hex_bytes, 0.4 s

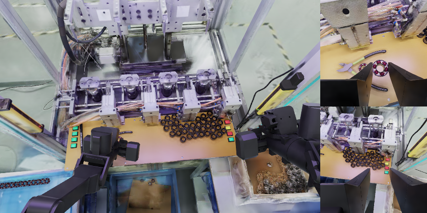R 266 522 197, -14 77 62, 97 0 22, 29. L -149 730 233, 10 75 65, 99 0 -15, 21. Camera 832, 1 89 45, 100 -1 0

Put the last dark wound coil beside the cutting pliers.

800800800800800800A2E74B7FF8CF800800800D7F
